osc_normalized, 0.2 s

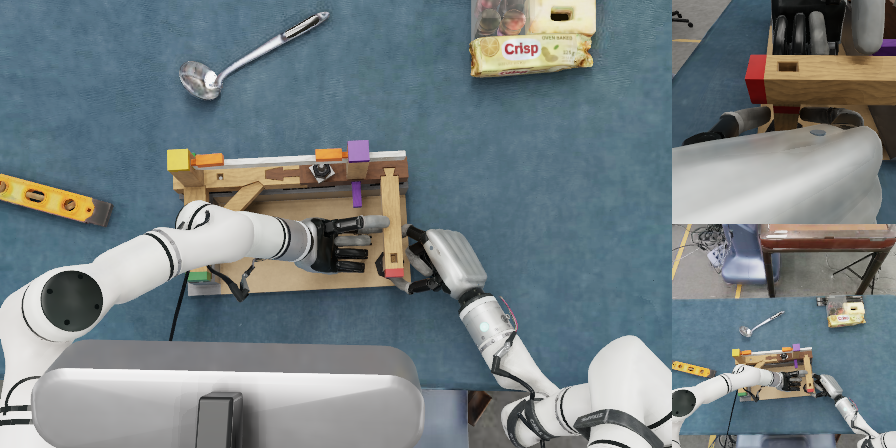R 334 -128 45, -5 87 -49, 100 5 0, 30, tips 4 98 118, -9 125 147, -17 78 93, -35 75 87, -51 83 81. L 386 -112 90, 36 -93 -3, -1 3 -100, 35, tips -1 88 122, 19 120 151, 18 81 75, 34 84 74, 51 87 68. Camera 226 -42 1136, 15 0 -99, 0 -100 0

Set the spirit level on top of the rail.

[0.002, -0.070, 0.042, 0.000, 0.000, 0.000, 0.31, 0.000, 0.000, 0.000, 0.000, 0.000, 0.000, 0.000, 0.000, 0.000, 0.000, 0.000, 0.000, 0.000, 0.000, 0.000, -0.029, 0.076, -0.001, 0.002, 0.003, 0.002, 0.18, 0.000, 0.000, 0.000, 0.000, 0.000, 0.000, 0.000, 0.000, 0.000, 0.000, 0.000, 0.000, 0.000, 0.000, 0.000]
